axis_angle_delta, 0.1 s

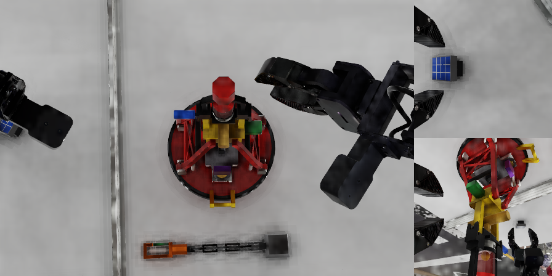R 499 -105 211, 45 63 -63, 33 54 77, 32. L 534 318 40, 10 17 -98, -85 53 1, 64. Camera 203 11 1071, 25 -2 -97, -8 -100 0

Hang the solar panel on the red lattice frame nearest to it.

right position: 0.0 0.0 0.0; gripper: 3.3
left position: 0.1 0.1 -1.2; rotation: 0.46 -0.75 -0.48 0.1; gripper: 6.5
